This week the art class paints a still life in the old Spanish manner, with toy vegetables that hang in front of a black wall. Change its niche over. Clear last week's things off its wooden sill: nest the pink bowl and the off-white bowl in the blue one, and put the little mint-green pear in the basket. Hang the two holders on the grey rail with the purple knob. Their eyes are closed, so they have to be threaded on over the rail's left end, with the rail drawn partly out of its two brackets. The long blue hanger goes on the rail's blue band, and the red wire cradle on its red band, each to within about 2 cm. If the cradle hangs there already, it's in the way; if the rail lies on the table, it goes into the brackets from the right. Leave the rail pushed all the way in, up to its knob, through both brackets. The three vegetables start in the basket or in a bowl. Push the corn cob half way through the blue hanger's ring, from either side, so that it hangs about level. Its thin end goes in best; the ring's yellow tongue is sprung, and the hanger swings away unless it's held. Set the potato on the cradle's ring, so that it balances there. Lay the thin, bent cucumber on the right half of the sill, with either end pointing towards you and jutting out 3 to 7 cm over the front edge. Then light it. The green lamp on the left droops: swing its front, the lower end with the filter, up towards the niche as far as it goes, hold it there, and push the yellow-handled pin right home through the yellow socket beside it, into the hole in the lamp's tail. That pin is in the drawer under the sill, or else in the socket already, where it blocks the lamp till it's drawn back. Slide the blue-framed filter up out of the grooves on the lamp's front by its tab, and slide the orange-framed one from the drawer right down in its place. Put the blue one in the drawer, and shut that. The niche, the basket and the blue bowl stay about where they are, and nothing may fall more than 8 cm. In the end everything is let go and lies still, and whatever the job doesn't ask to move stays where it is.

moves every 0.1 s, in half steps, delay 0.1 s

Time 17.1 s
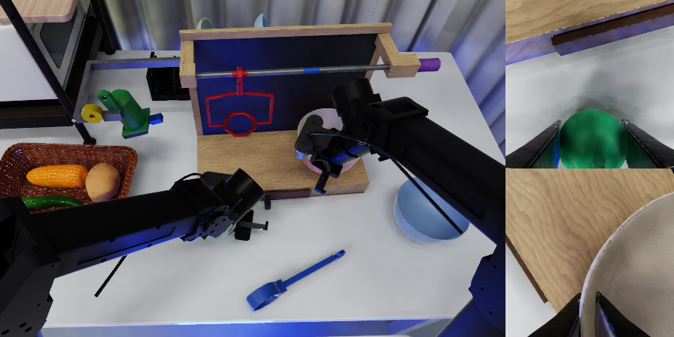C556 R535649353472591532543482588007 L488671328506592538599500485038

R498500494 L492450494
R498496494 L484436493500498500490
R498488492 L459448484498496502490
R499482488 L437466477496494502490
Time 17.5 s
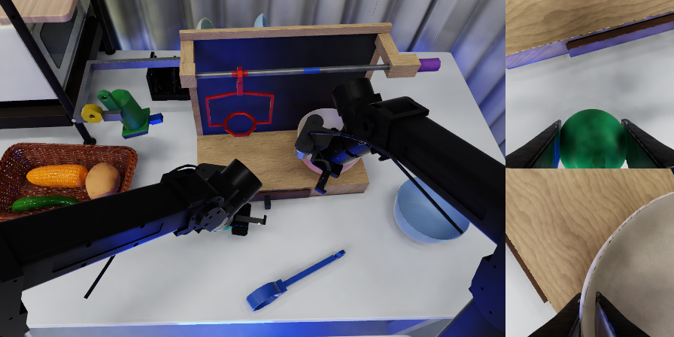C556 R535649353472591532543482588007 L486662327507592538599499485038

R499482488 L439482477494496502490
R499482486 L439488479494496502490
R499484486 L435488478
R499484486 L427486480496496502490
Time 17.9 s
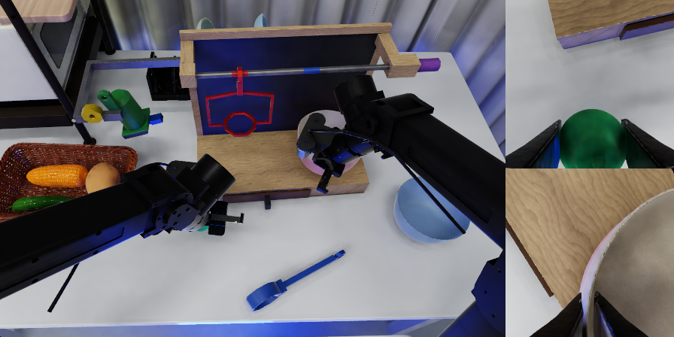C556 R535647352472591531543483589006 L474657323504593537599500489038

R500490492 L429486488496496502490
R500492498 L428486494496496500490
R500492500 L426488496
R500492500 L428486500496498500490
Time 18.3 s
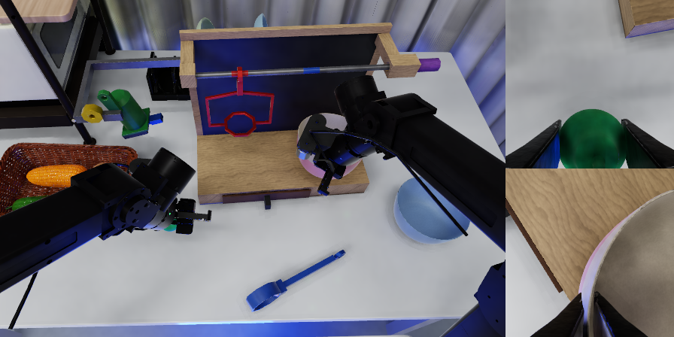C556 R535646350472591530543484589005 L460654322502593536600500493038

R500492500 L428486502496498500490
R500492502 L428486502498498500490
R500492502 L428486502498498500490
R500494502 L430486502498498500490
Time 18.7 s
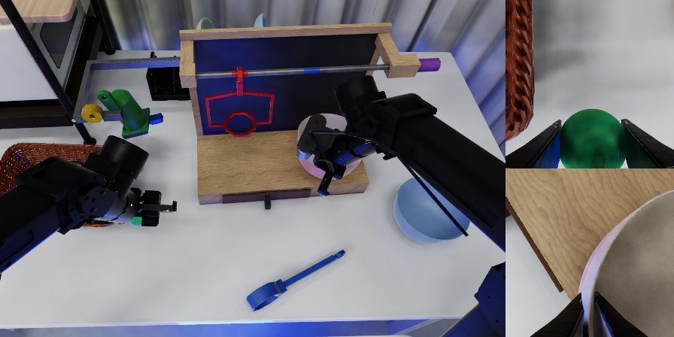C556 R535646350472591530543485589005 L445650323501593536600500497038

R500494502 L430486502498498498490
R500494502 L430484504498498498490
R500492502 L430482504
R500492502 L434480506500500498490
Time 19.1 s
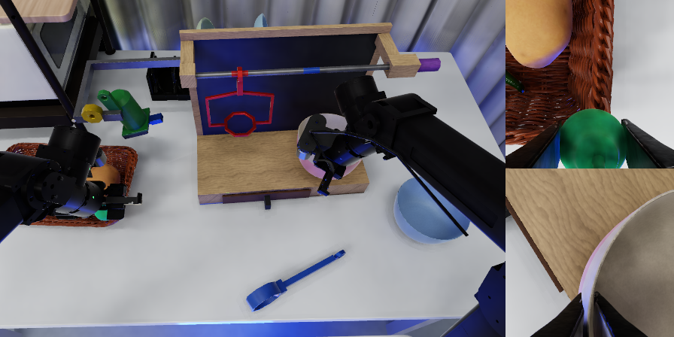C556 R535646350472591529543485589005 L431648324499594534600501502038

R500494502 L433478508502500498490
R500494504 L433480510502500498490
R500494504 L433480510502500498490
R502494504 L435480516502500498490
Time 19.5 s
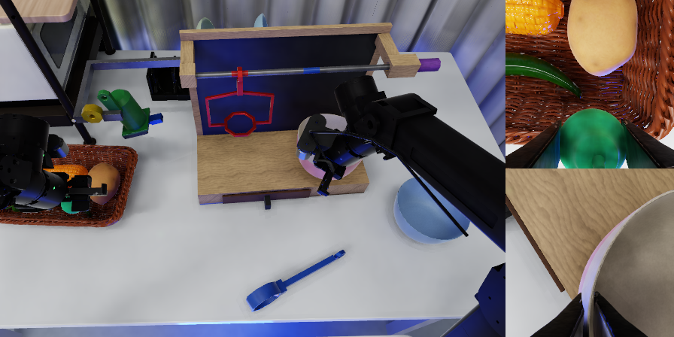C556 R535646349472591529543485589005 L418645326498594535600501505038

R500494504 L435480522502498496490
R500494504 L439482525504498496490
R500494504 L442482527
R502494504 L452482527504500498490
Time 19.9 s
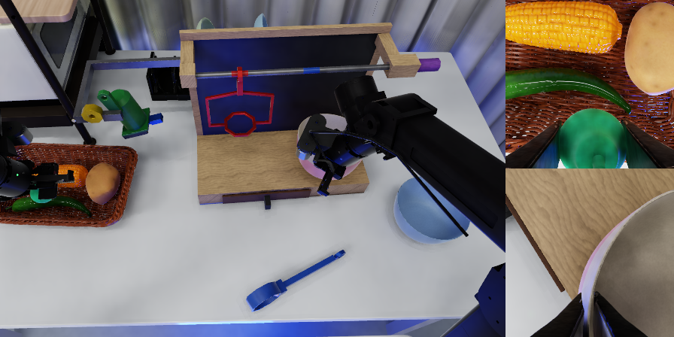C556 R535646349472591529543485589005 L403641330496593535600501509038

R502494504 L462486528
R500494504 L471488522
R500494504 L479490517504500498490
R500494504 L485492513
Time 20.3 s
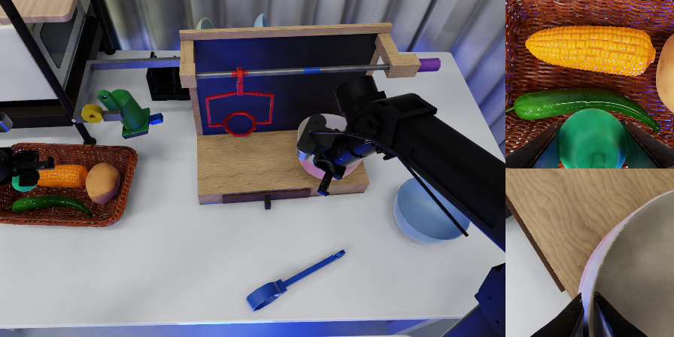C556 R535646349472591529543485589005 L395640334495593536599501510038

R502494504 L487490513
R502494504 L487492513
R502496504 L491492512
R502496504 L493494512
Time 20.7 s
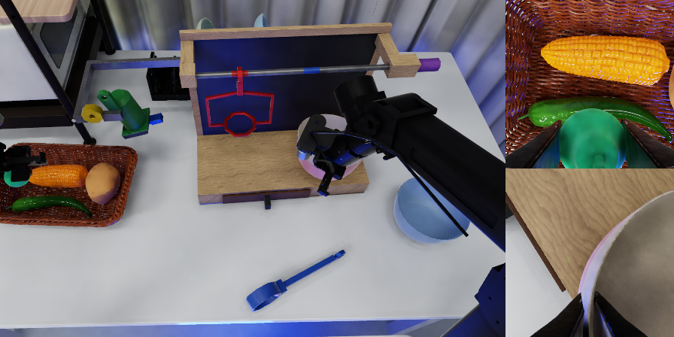C556 R535646349472591529543485589005 L391639336494593536599502511038

R502496504 L493494512502500496490
R502496504 L491494510
R500496506 L498494506
R500496506 L502494504
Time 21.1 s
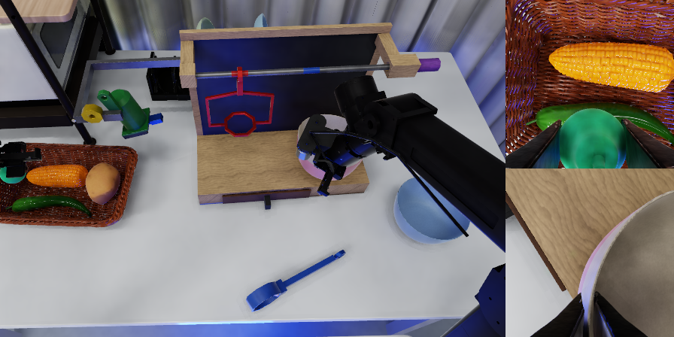C556 R535646349472591529543485589005 L389638337494593536599501512038

R502496506 L506496504
R502496506 L506496504
R500496504 L506496504
R500496506 L506496504
R502496506 L506498504
R502496506 L506498504
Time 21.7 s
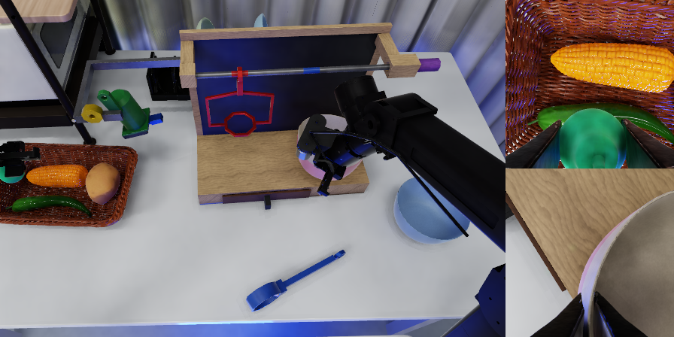C556 R535646349472591529543485589005 L389638337495593536599501512038

R500496504 L504498502
R502496504 L504498502
R502496506 L504498502
R500496506 L504498502
R500496506 L504498502
R502496504 L504498502
R502496504
R500498506
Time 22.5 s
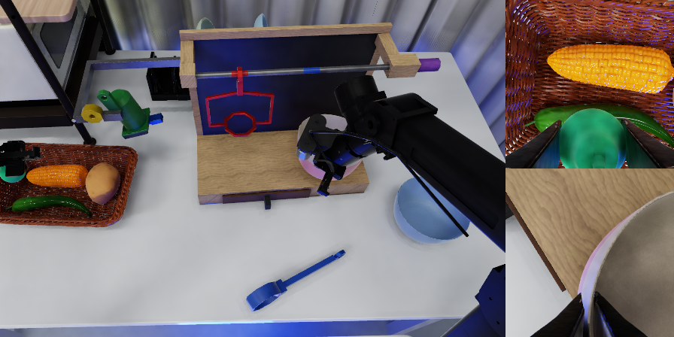C556 R535646349472591529543485589005 L389638337496593537599500511038

R502498504
R502496504
R502494504508500496495 L494504504500508502490
R502490504510500495495 L490510505496514502490
R502488502514502495495 L483520509492526504490
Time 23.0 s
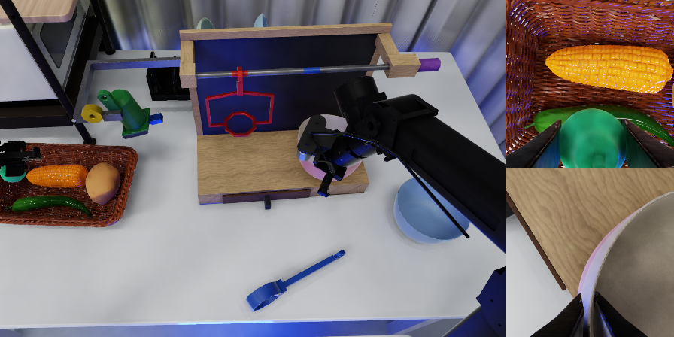C556 R535646349472591530543484589005 L389638338497593537600500508038

R500486500516502495495 L479524509490534503490
R502486498518502493495 L479526509488538503490
R502486498518502493495 L477526509486538503490
R512486499516504495495 L479528509486540503490
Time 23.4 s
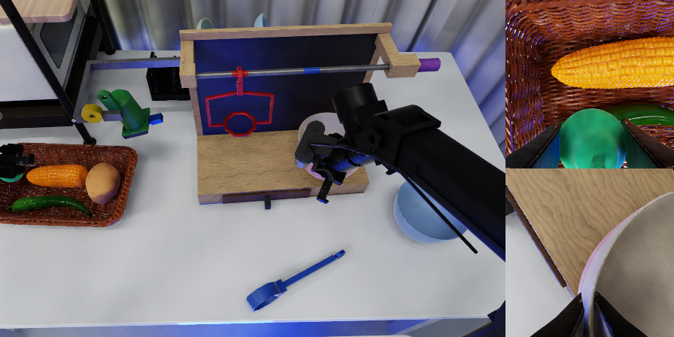C556 R535644347475589537542476587005 L385643340501595531599503489038

R518486497514508495495 L480530507486540503490
R530484498510512497495 L480530505486540501490
R538484496508516498495 L480530505486540501490
R538488498506516498495 L482540503488532501490
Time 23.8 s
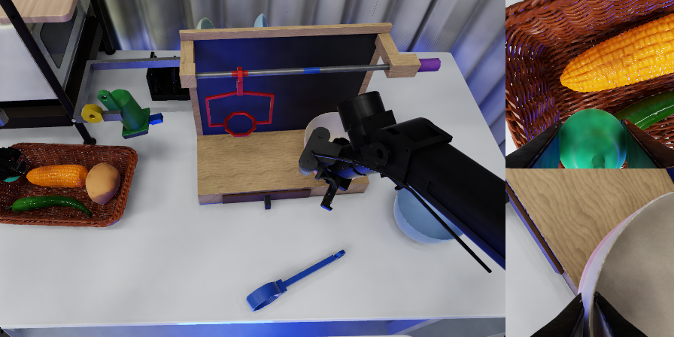C556 R538642344478588543545470584005 L380648343505597523594503465038

R532490498504514498495 L486550501490526501490
R518494501502508498495 L488558501494514500490
R510498501500504500495 L488560501498506500490
R504500502 L492552498
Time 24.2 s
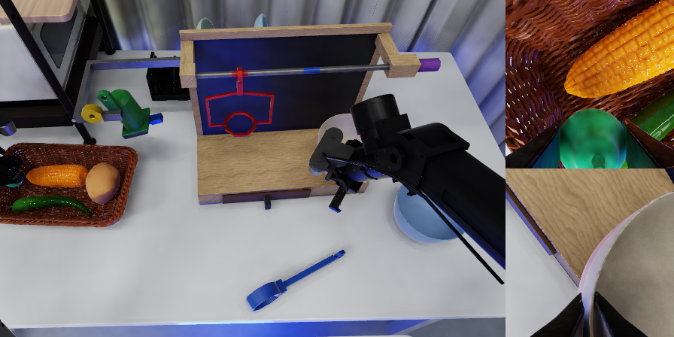C556 R542641343481588545550470581005 L378655344507598518588502452038

R504498504 L496540498
R504496506 L500526498
R504496506 L500520496
R502496506 L502514496496500498514
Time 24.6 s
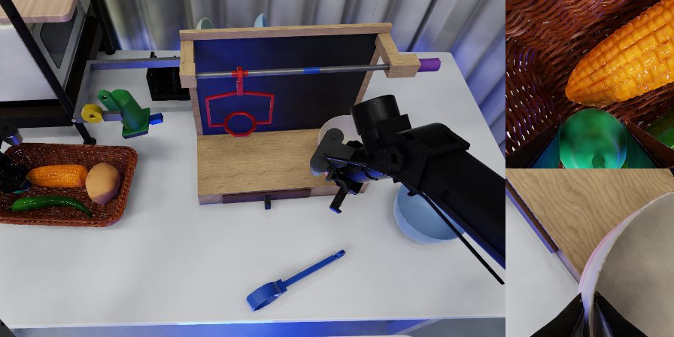C556 R543642343481588544550471581005 L377663345507598518588503452038

R502496506 L502510494496500498510
R502496506 L502508494496500498506
R502496506 L502504494
R502496506 L502504494
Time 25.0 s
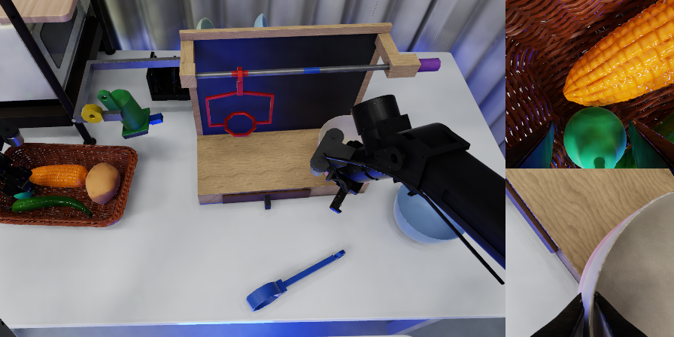C556 R543642343481588544550471581005 L377664345507598518588502452047

R502496506 L502504494
R502496506 L504480494
R502496504 L506456494
R502498502 L515436491500498502500
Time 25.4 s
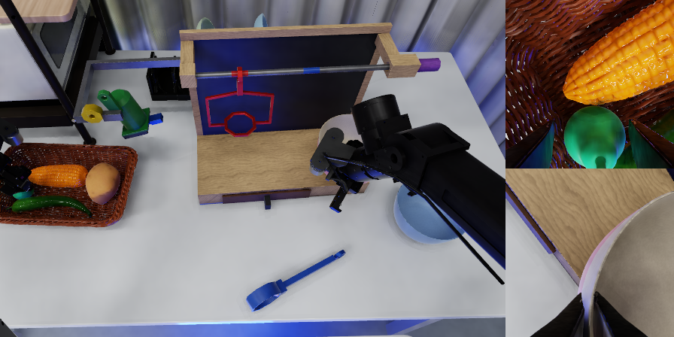C556 R543641343481588544551470581005 L377662345507598517587502452047

L521428487
R502498502 L521434485498498502500
L533446476500496506500
L544454464499494512500
